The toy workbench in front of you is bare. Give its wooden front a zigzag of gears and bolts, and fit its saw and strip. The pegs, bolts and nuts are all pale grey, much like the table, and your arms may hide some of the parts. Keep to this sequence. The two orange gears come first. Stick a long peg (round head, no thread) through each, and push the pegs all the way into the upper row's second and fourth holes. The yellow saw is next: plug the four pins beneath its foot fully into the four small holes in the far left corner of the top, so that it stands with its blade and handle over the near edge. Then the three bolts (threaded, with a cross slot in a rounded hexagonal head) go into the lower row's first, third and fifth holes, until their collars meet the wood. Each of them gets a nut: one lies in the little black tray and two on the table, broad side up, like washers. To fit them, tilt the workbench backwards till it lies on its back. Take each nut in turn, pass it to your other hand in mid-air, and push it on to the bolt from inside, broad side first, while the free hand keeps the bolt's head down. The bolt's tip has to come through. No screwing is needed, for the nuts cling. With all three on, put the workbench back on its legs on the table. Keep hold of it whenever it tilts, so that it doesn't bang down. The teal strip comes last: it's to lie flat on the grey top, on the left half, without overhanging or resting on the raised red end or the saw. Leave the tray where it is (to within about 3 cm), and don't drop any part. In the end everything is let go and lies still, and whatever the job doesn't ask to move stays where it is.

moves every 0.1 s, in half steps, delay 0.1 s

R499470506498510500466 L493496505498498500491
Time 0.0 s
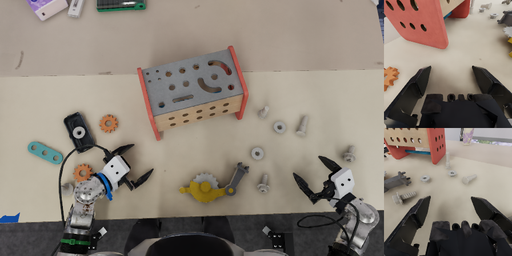C574 R577703282448540575583505555081e570673213 L469710288567544560563507423081e436680216

R498442512496520499466 L483490511496496503491
R496440515498518500480 L483490511496496503494
R496436525500524500500 L477484518496496503500
R500436528498534500500 L469480523494494503500
R499444529494540499500 L458474529491492506500
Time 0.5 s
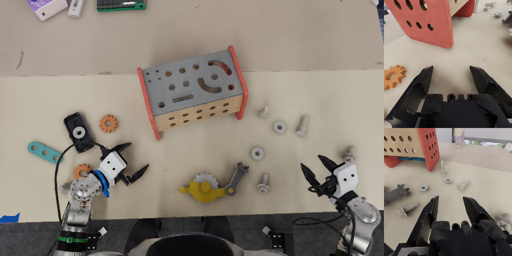C574 R577694284460543581590505542048e571670209 L466708291565546560565506425072e435680217

R497458529494542499500 L454474532489490506500
R498476527491542497500 L455474534489490506500
R498486525491542497500 L452478532488490504500
R500496522492544499500 L447486533489488506500
R499504520490544500500 L445490533489488506500
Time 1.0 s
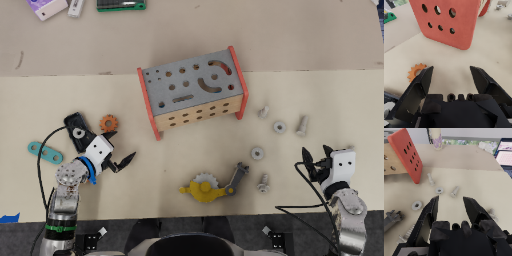C574 R576686292491548587600504509048e570672211 L456703298559554560570504429072e431676225

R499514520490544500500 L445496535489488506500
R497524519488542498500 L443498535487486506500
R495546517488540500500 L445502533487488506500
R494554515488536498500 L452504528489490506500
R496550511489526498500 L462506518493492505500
